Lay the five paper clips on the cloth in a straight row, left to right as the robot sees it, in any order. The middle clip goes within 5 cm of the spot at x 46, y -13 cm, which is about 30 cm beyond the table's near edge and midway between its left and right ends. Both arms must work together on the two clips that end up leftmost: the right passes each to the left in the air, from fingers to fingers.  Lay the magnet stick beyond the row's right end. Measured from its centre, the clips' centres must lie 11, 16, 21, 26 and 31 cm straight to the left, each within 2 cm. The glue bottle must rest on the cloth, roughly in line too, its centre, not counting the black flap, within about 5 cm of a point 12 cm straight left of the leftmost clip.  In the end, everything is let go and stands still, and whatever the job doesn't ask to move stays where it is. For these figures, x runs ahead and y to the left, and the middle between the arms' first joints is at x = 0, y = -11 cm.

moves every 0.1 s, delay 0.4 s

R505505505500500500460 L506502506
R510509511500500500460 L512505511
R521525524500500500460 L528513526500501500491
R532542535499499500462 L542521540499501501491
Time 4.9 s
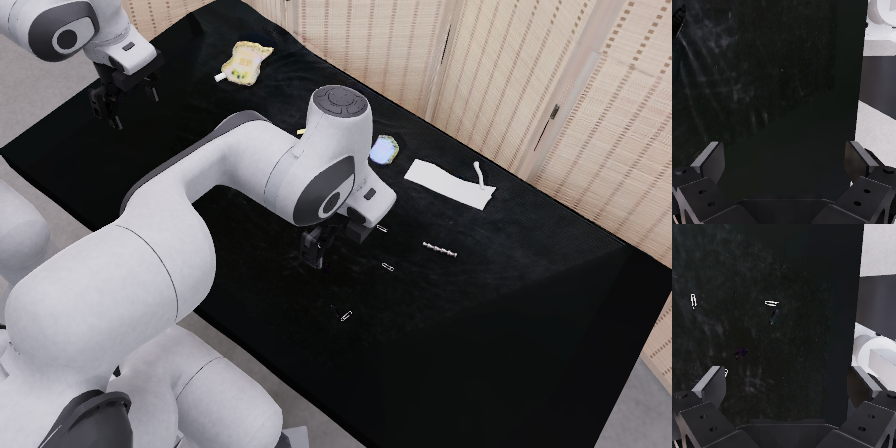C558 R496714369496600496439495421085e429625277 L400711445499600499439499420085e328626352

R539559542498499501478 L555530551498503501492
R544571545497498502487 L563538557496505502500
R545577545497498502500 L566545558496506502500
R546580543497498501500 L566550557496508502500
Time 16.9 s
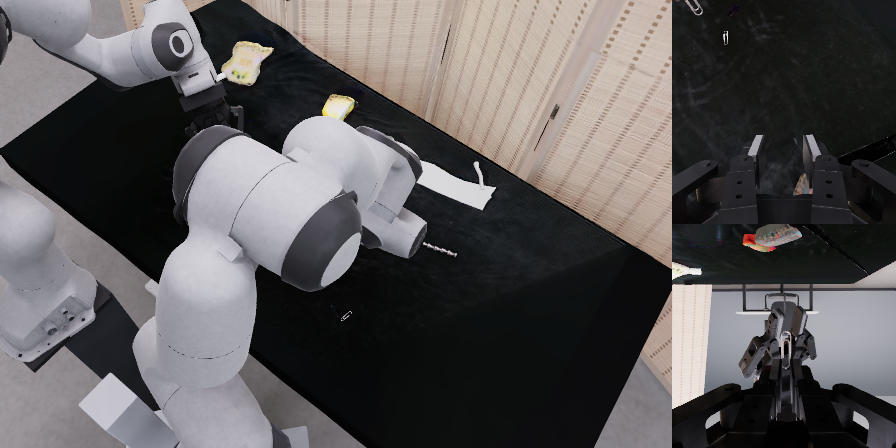C558 R468736429422517561439500421007e478628333 L441747447537578450412514455028e366622403

L536495490468480478500
L534498490473482481500
L532500489478485483500
L527502491486489488500
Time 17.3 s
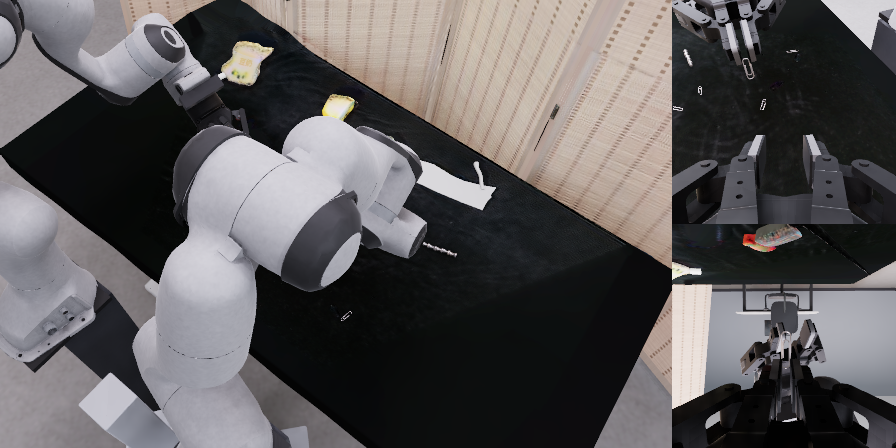C558 R468736429422517561439500421007e478628333 L448743441558553438423509437028e367624409

L524501493493493491500
L519500498497495493500
L516499501499496494500
L512499504500496495500
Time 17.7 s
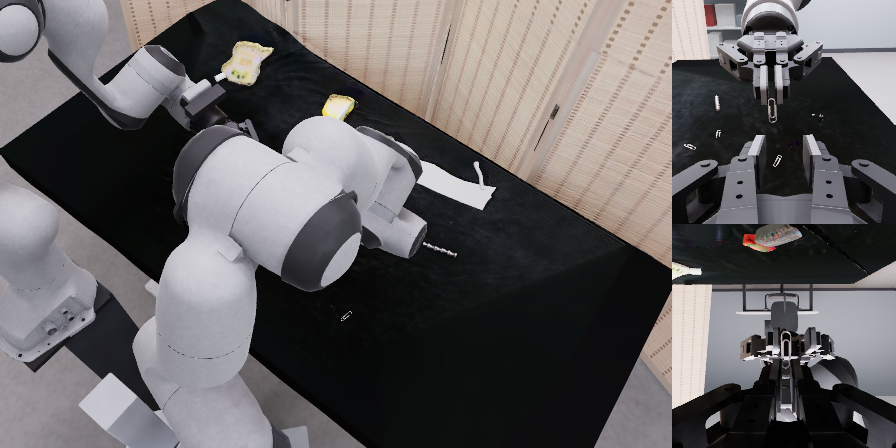C558 R468736429422517561439500421007e478628333 L456742435573525437435499424028e369628417

L509500506501496495500
L508501506501496495500
L508501506501496495500
L507501506501496495500
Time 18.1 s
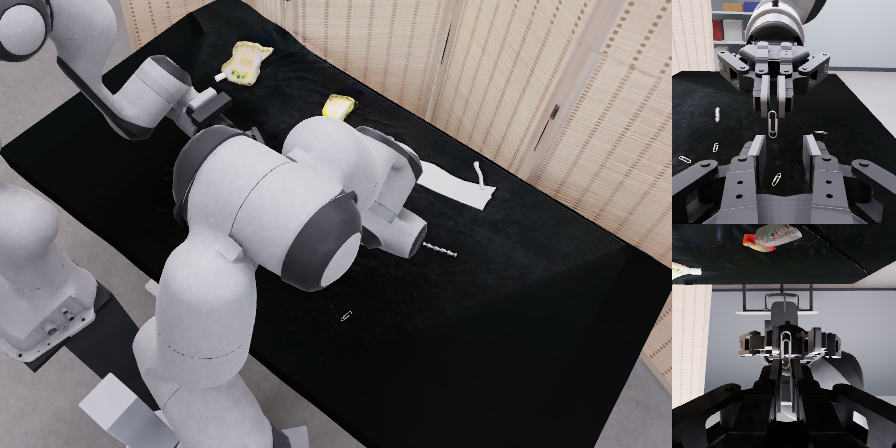C558 R468736429422517561439500421007e478628333 L460742432575520437436497423028e371630419

L506502505500497496500
L504503503
L502502502
L501501502
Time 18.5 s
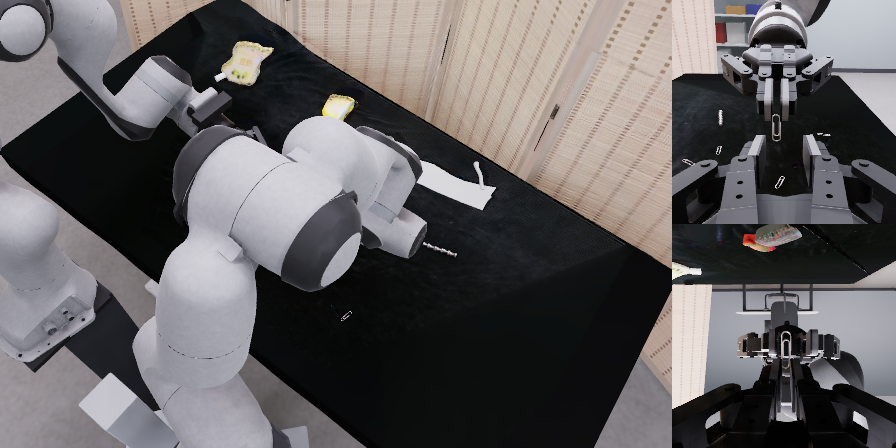C558 R468736429422517561439500421007e478628333 L461742433577519439438499422028e371630420

L501499502
L501497503
L501497503
L501498502
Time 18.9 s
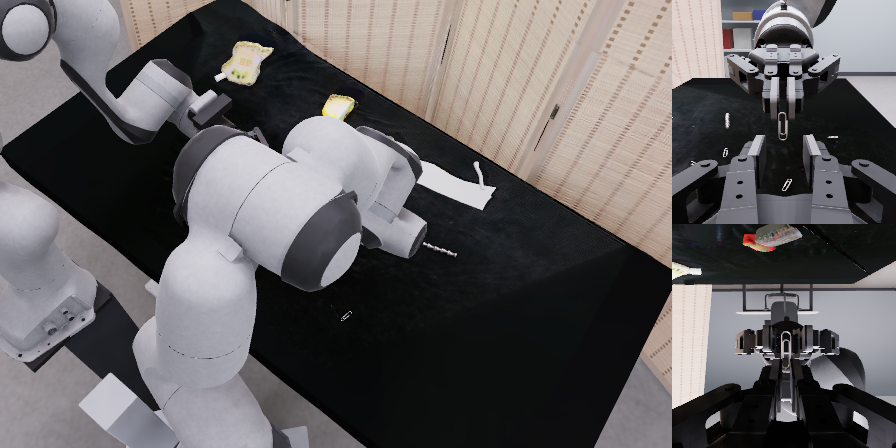C558 R468736429422517561439500421007e478628333 L462743433578517440439500421028e372631421

hold
hold
hold
hold
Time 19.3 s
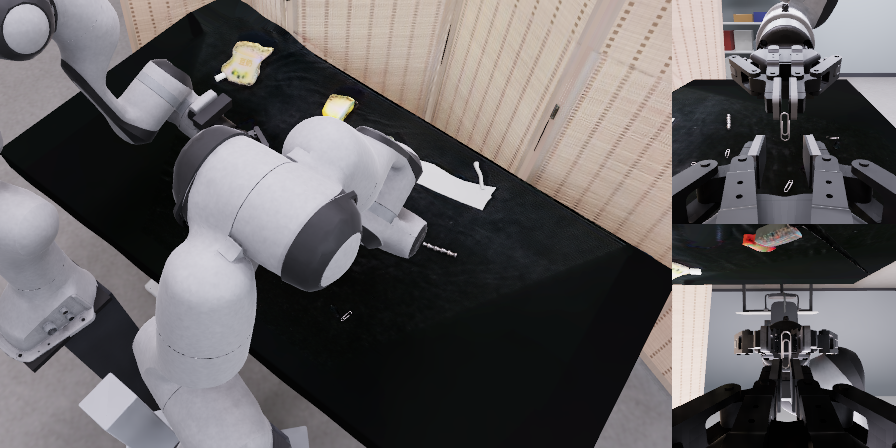C558 R468736429422517560439500421007e478628333 L462742434578517440439500421028e372631421

L503504496
L506508492
L510508489
L513509489
L513508490
L512508492503500502500
L510508494503500502500
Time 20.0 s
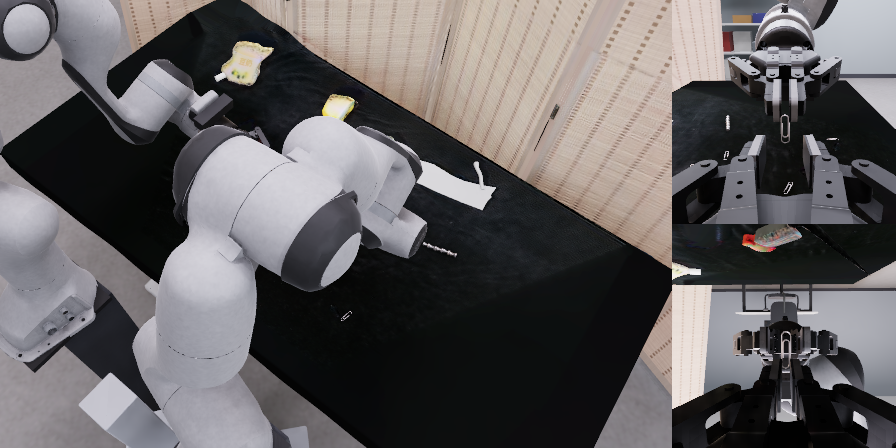C558 R468736429422517560439500421007e478628333 L463743432578516440439500421028e372631421

L509507496503500502500
L506507498503499501500
L505507499503499501500
L504507499503499501500
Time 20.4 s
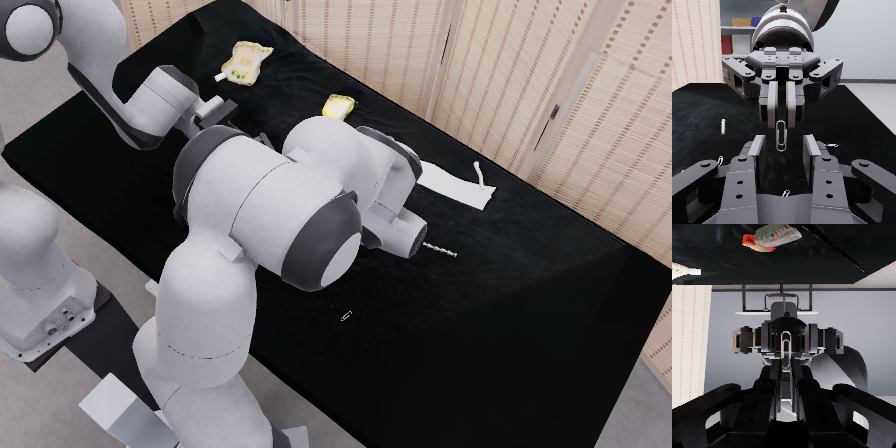C558 R468736429422517560439500421007e478628333 L466743430578515439439499421028e373632422

L503507499503499501500
L503507499503500502500
L502505499
L501503499
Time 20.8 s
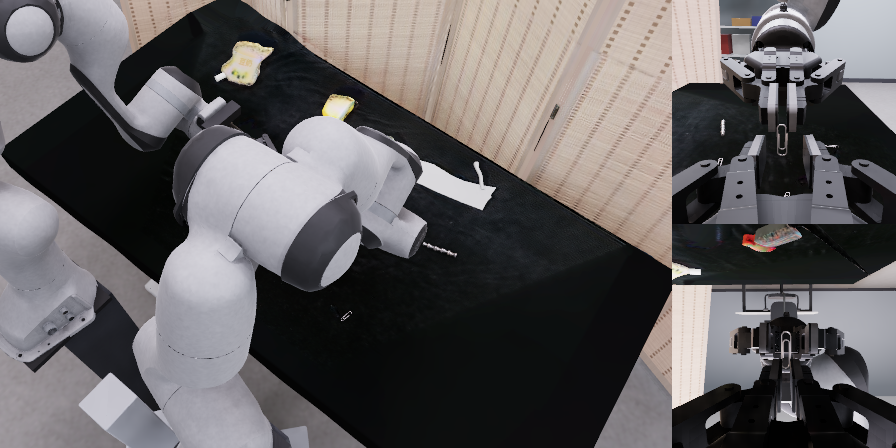C558 R468736429422517560439500421007e478628333 L467743429578515439439499421028e374632422

hold
hold
L499500502
hold
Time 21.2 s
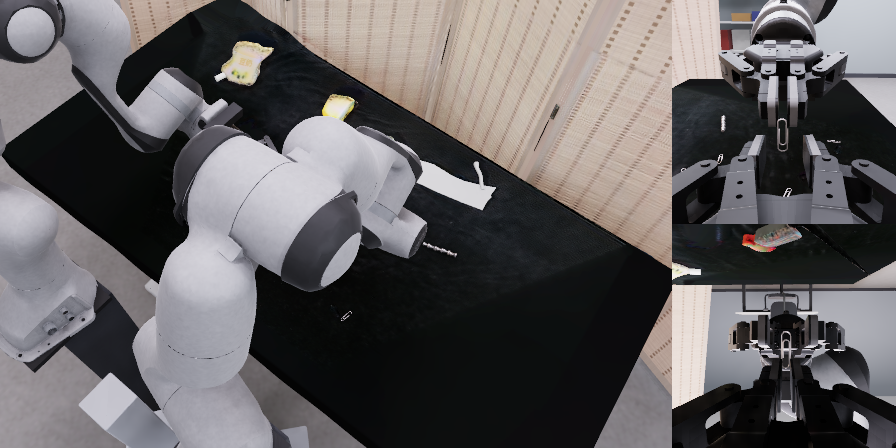C558 R468736429422517560439500421007e478628333 L468745428578517439439500421028e374632421

hold
hold
hold
L500499499500500500472
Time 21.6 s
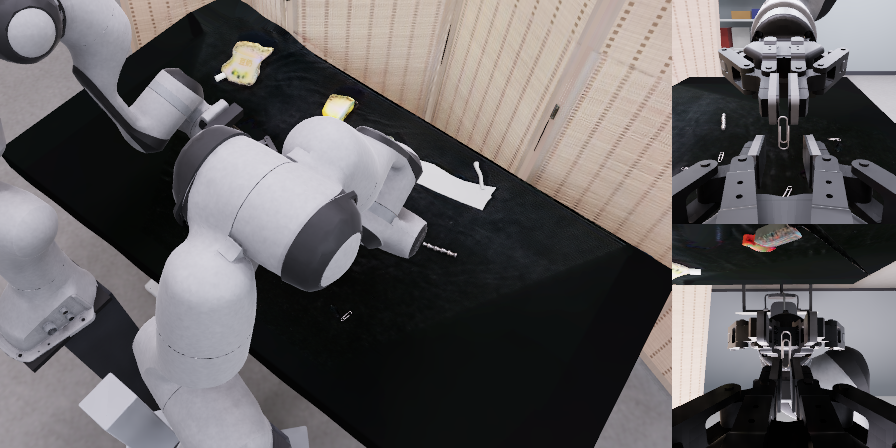C558 R468736429422517560439500421007e478628333 L468745429578518440439500421028e374632421

L500499500500500500472
L500499500500500500473
L500499500500500500488
L500499500500500500494
L500499500500500500494
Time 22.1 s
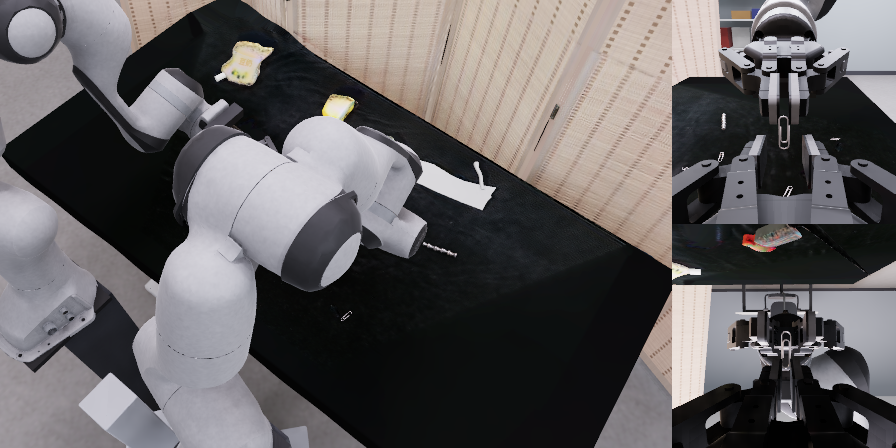C558 R468736429422517560439500421007e478628333 L468745429578518440439500421019e374632421

R500499500500500500520 L500499500500500500494
R500499500500500500520
R504499497500500500520 L498498501
R509498494500500500509 L496498502
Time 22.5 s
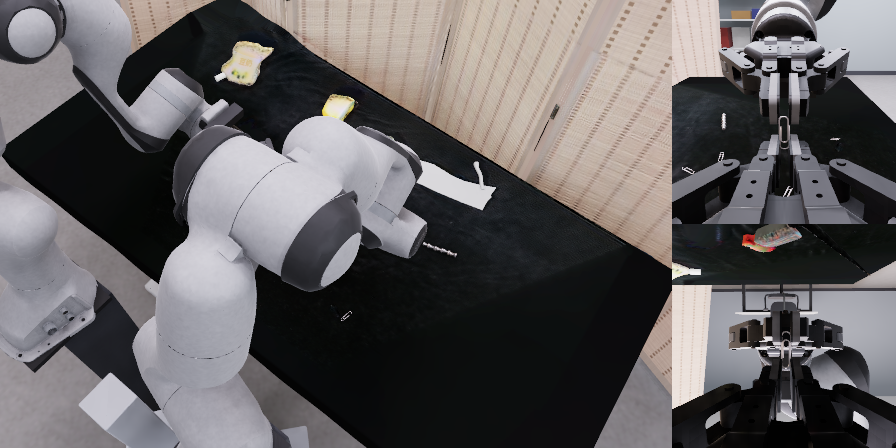C558 R468736429422517560439500421007e478628333 L468745429578518440439500421007e374632421

R522500490498500497500 L491498506
R534500487497500495500 L486497510
R546503488492499487500 L483499513503500505494
R553506491487499480500 L480500514507501509494
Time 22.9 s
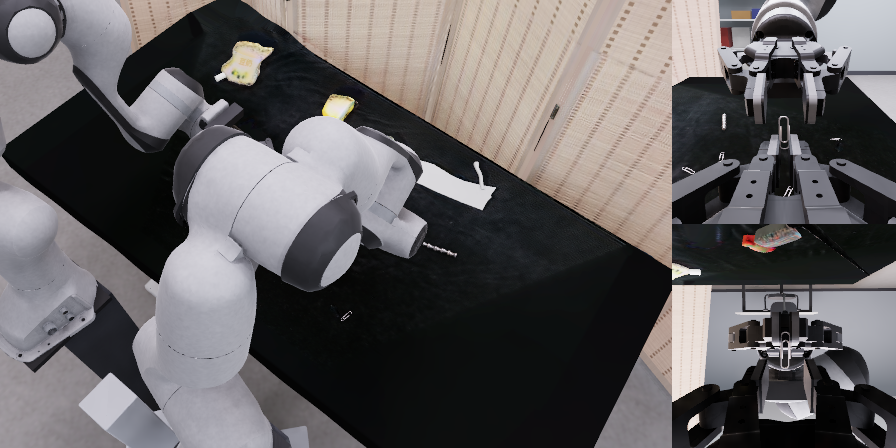C558 R468737428422517560439500421027e479628333 L468745429578518440439500421007e374632421

R555510496483499473500 L481505513512502517494
R552511500481499469500 L483509512517502524494
R548514503480499467500 L487513508520502529494
R545518505479499466500 L491515503521502531494
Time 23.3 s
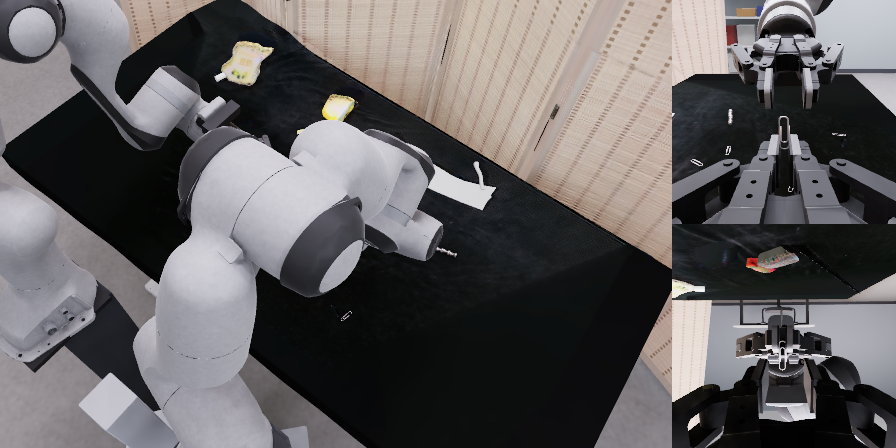C558 R477740424423526558440499420027e479628331 L466746432579520442440500420007e374632421

R543523507479498466500 L493517499522501532494
R542526508480498467500 L494520497522501532494
R542529508480498468500 L494522497522501532494
R542533509480498468500 L494523498522501532494
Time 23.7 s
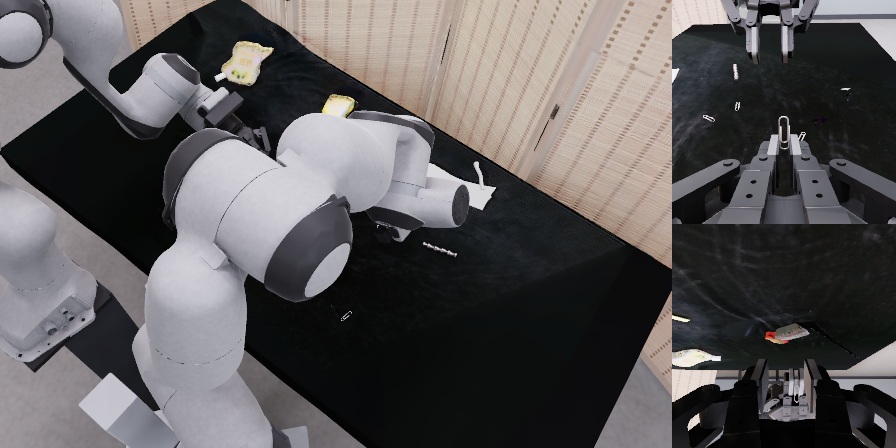C558 R494746422435560547442500419027e476626330 L463750439572545447440501420007e373628414

R540540511480498469500 L495523499522500531494
R538546513481498470500 L496523501522499530494
R532551515484499474500 L497524501522499529494
R528553515487499479500 L497526502522499529494
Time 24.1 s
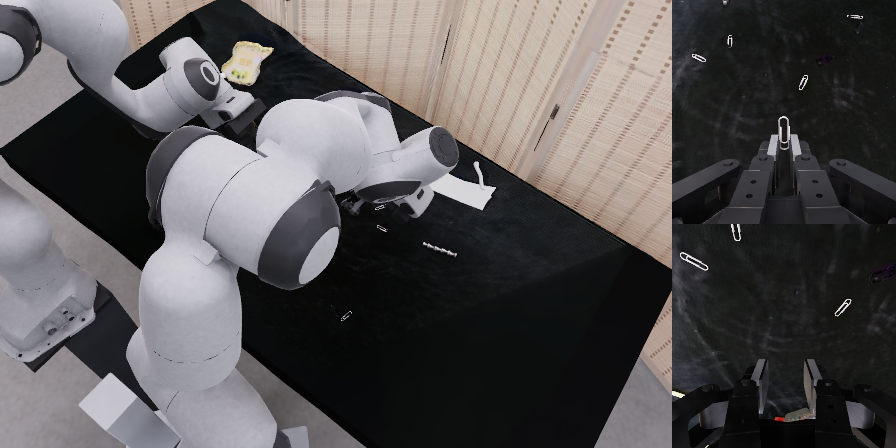C558 R508754421465591524444500417027e472626333 L464757439548579463439500421007e375625404

R522548513492499487500 L498529504519499525494
R517543512496499492500 L500530505517499521494
R514531510498500496500 L503530507512499514494
R510522508 L503530508507499509494
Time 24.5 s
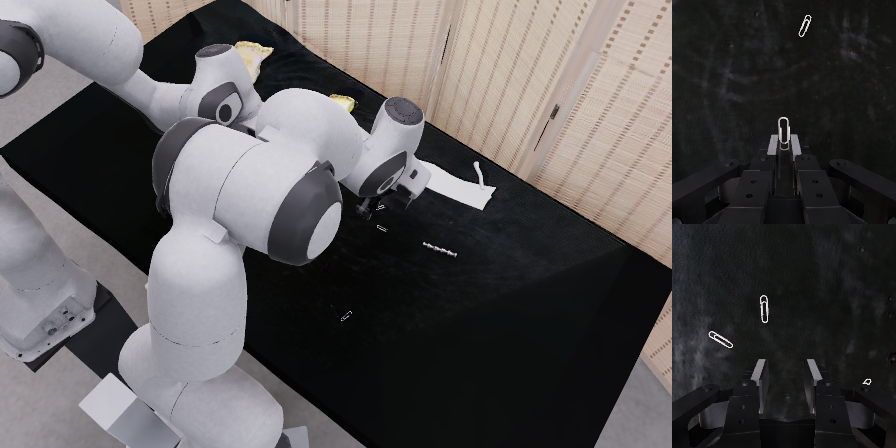C558 R517764422491599505446500416027e473629340 L464762439523595481438500421007e379625401

R507515508 L502527509503500505494
R504511508 L500523510502500503494
R503510508 L500517509502500502494
R503510508 L500513507
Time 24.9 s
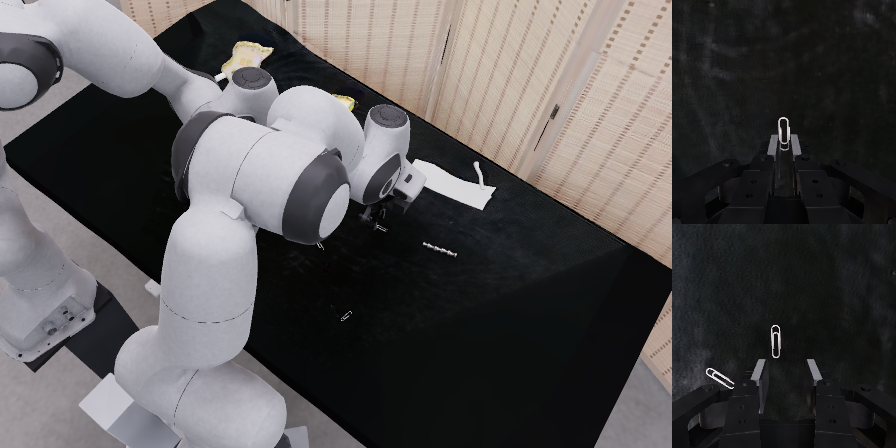C558 R521776422499600499446498416027e475635349 L464769437503600498439500421007e386628400

R503511508 L501511506
R503511508 L501511505
R502511508 L501512505
R502511508 L500513505
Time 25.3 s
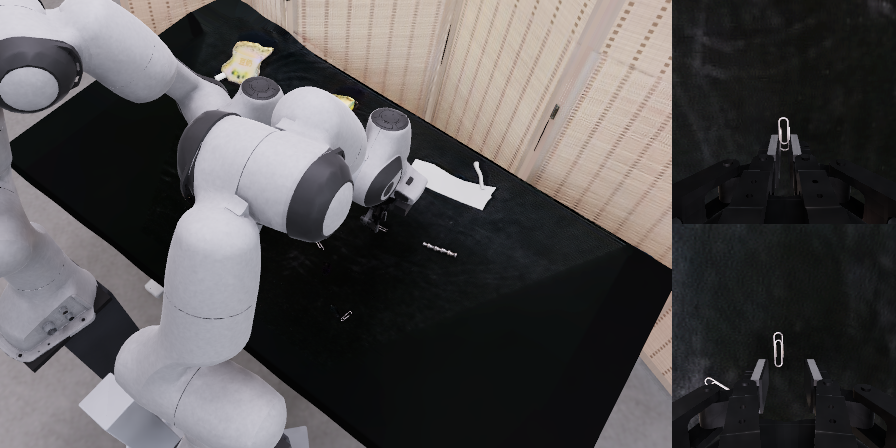C558 R522777423499600499446498416027e476637350 L464774438501600498439499421007e389630402

R502510508 L500513505
R502510508 L501513505
R503510508 L501512505
R503509508 L501511505
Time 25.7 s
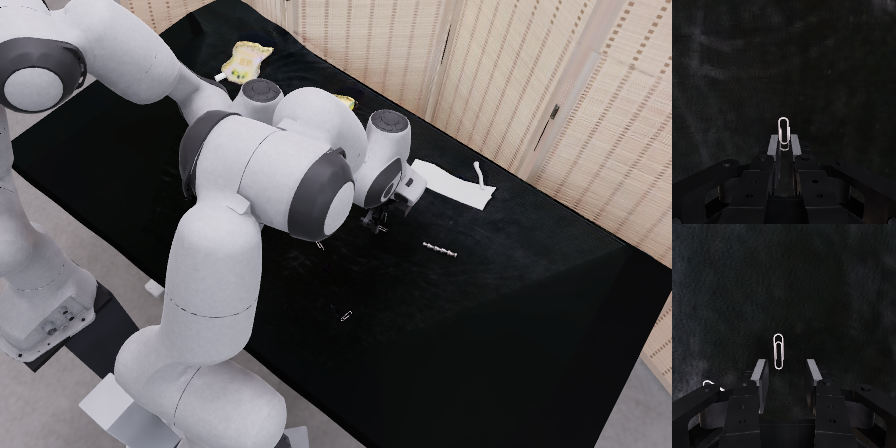C558 R522779423499600499446498416027e476637351 L464775438501600498439499421007e390631402

R503508507 L501511505
R503508507 L501511505
R502507507 L501510505
R502506507 L500510505
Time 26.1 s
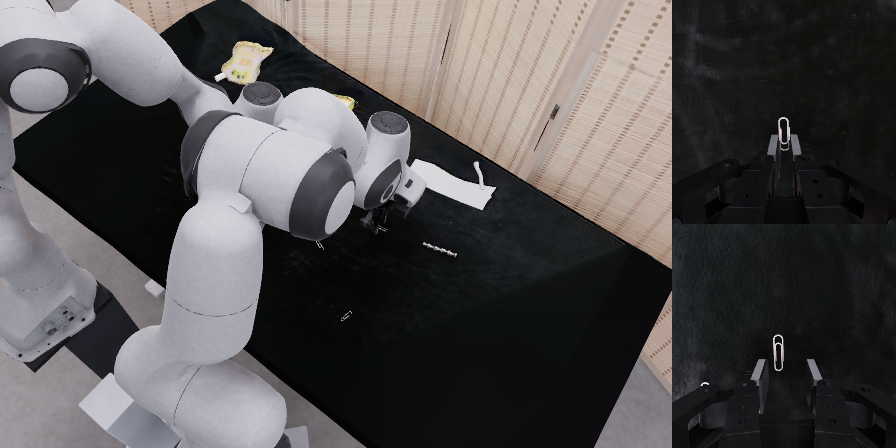C558 R522780423499600499446498416027e477638351 L464777438501600498438499421007e392632403

R501505505 L500510505
R501503503 L500510505
R500503502 L501509505
R500503502 L501508505
